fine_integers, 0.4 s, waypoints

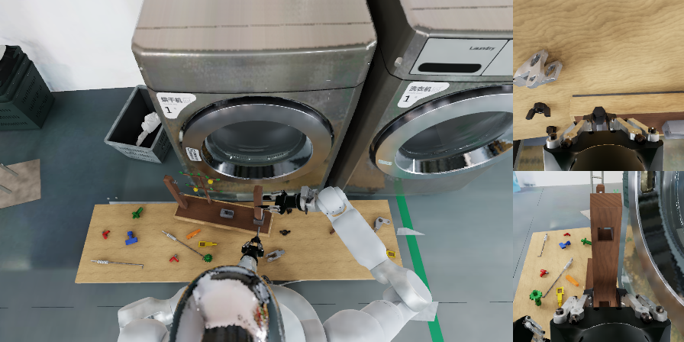R 494 -40 372, 20 86 -48, 98 -22 1, 30. L 404 -25 175, 69 -17 -71, 23 97 -1, 17. Camera 41 -41 1491, 47 1 -88, -3 -100 -2
49438,-4011,37245,-17635,-14158,-10553,2995,40402,-2501,17543,2614,23443,-1282,1730

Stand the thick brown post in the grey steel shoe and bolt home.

49390,-3859,36342,-17630,-14169,-10544,0,40413,-2491,17549,2612,23455,-1266,0
